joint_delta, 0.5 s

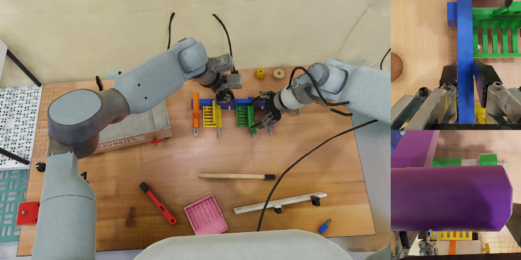R joints 39 42 -107 85 -125 2 38, 503 -181 80, 8 52 -85, -100 5 -7, 77. L joints -15 -83 72 -49 -42 22 50, 579 -134 51, -1 -50 -87, -100 5 -2, 16. Camera 101 26 965, 38 -2 -92, -6 -100 0

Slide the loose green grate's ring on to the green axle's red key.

R490506506474509485516459 L500500500500500500500484
